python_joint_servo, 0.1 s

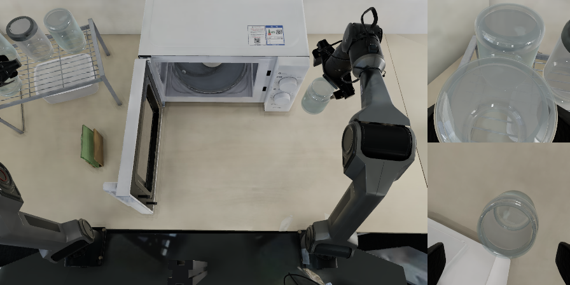R joints -9 111 -94 2 64 60, 434 -350 155, 20 -3 -98, -91 -38 -18, 99. L joints 30 94 -67 -4 13 3, 413 541 236, 70 41 -58, 51 -86 1, 75. Camera -47 -48 866, 38 2 -93, 1 -100 -2
right.servo_j([-0.160, 1.945, -1.646, 0.032, 1.124, 1.048])
right.gripper.move(0.099)
left.servo_j([0.517, 1.643, -1.161, -0.072, 0.221, 0.061])
left.gripper.move(0.075)

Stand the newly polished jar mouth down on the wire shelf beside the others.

right.servo_j([-0.160, 1.945, -1.646, 0.031, 1.126, 1.048])
left.servo_j([0.523, 1.657, -1.129, -0.062, 0.158, 0.056])
left.gripper.move(0.034)
